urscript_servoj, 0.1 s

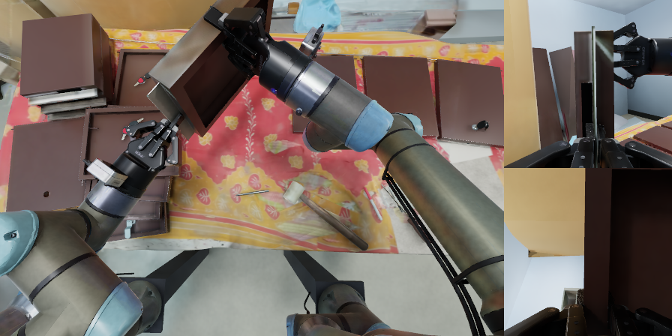R joints 91 -66 103 -222 -37 -85, 624 32 442, 58 81 5, 3 5 -100, 22. L joints 50 -106 127 -21 83 4, 500 124 339, 83 -55 0, -55 -83 -6, 5. Camera 325 -34 730, 19 0 -98, 2 -100 0
servoj([1.5917, -1.1604, 1.7954, -3.8770, -0.6399, -1.4765]) # right
rq_move(190) # right
servoj([0.8691, -1.8491, 2.2099, -0.3638, 1.4499, 0.0647]) # left
rq_move(241) # left

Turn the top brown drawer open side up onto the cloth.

servoj([1.6069, -1.2703, 1.8116, -3.4731, -0.6640, -1.7306]) # right
rq_move(255) # right
servoj([0.8232, -1.8557, 2.2244, -0.3593, 1.4040, -0.1373]) # left
rq_move(255) # left
